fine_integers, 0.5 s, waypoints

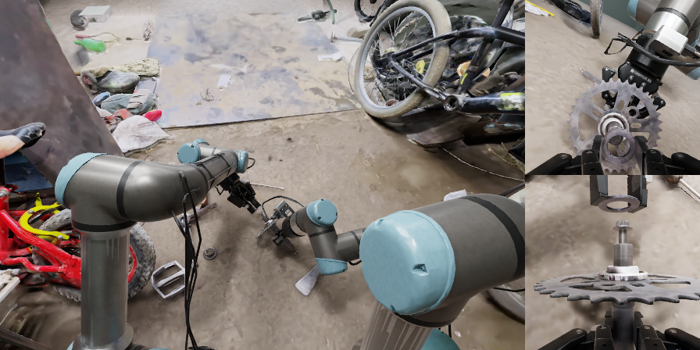R 420 -11 40, 31 31 -90, 70 -71 -1, 23. L 499 70 104, -63 -64 -44, -77 45 45, 38. Camera -69 79 925, 66 -4 -75, -7 -100 0
42007,-1129,3985,-26835,-10934,-6206,2261,49861,7040,10372,12414,-16013,1685,3836

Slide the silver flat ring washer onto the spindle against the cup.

42006,-1115,3986,-26826,-10941,-6219,4,49539,6650,10399,12390,-16056,1719,0
